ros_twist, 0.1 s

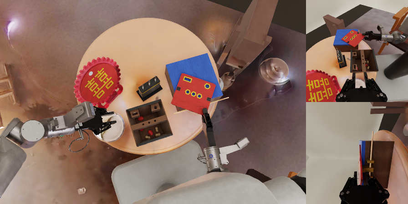R 274 -239 108, 98 -18 0, 0 0 -100, 25. L 342 100 270, -5 -82 -58, -100 6 0, 23. Camera 141 28 1176, 22 -8 -97, -35 -94 0

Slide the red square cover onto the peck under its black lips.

right_twist: {linear: {x: 0.002, y: -0.005, z: 0.001}, angular: {x: 0.00, y: 0.00, z: 0.00}}
right_gripper: {position: 0.000}
left_twist: {linear: {x: 0.000, y: 0.000, z: 0.000}, angular: {x: 0.00, y: 0.00, z: 0.00}}
left_gripper: {position: 0.024}
